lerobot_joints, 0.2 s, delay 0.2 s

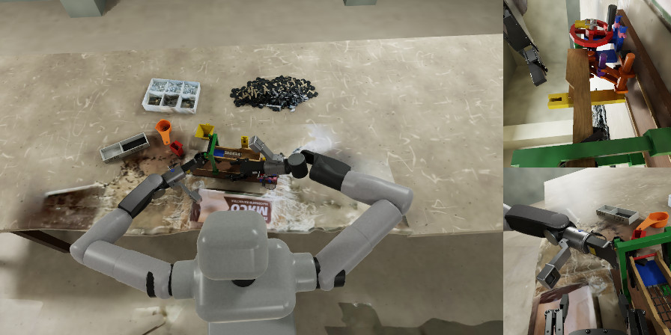R joints 107 53 -118 -110 100 6 24, 404 39 171, 15 93 -34, 94 -25 -25, 63. L joints -59 64 84 -91 28 -24 21, 519 127 105, 57 -82 -5, 1 6 -100, 2. Camera -122 -22 1145, 48 -1 -88, -5 -100 -1
{"right_j1.pos": 106.8, "right_j2.pos": 53.5, "right_j3.pos": -118.3, "right_j4.pos": -110.1, "right_j5.pos": 99.6, "right_j6.pos": 6.3, "right_j7.pos": 23.8, "right_grip.pos": 90, "left_j1.pos": -59.0, "left_j2.pos": 63.7, "left_j3.pos": 83.8, "left_j4.pos": -90.6, "left_j5.pos": 27.9, "left_j6.pos": -24.3, "left_j7.pos": 21.5, "left_grip.pos": 3}

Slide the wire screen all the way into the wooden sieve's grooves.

{"right_j1.pos": 106.8, "right_j2.pos": 53.5, "right_j3.pos": -118.3, "right_j4.pos": -110.1, "right_j5.pos": 99.6, "right_j6.pos": 6.3, "right_j7.pos": 23.8, "right_grip.pos": 90, "left_j1.pos": -58.9, "left_j2.pos": 63.3, "left_j3.pos": 83.9, "left_j4.pos": -91.2, "left_j5.pos": 27.8, "left_j6.pos": -23.6, "left_j7.pos": 21.1, "left_grip.pos": 0}
